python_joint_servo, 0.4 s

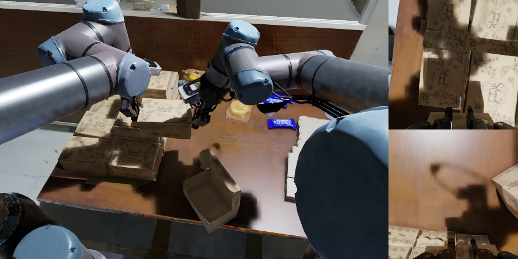R joints 108 -82 107 -118 -69 -78, 430 79 183, -5 36 -93, -99 -13 0, 20. L joints 65 -103 118 -107 -92 58, 407 250 216, 1 -6 -100, 99 14 0, 20. Camera -117 -10 764, 66 11 -74, 15 -99 -1
right.servo_j([1.893, -1.438, 1.868, -2.066, -1.211, -1.359])
right.gripper.move(0.020)
left.servo_j([1.138, -1.792, 2.065, -1.874, -1.612, 1.009])
left.gripper.move(0.020)

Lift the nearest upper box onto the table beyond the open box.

right.servo_j([1.836, -1.421, 1.835, -2.016, -1.198, -1.464])
left.servo_j([1.095, -1.741, 2.025, -1.891, -1.618, 0.930])
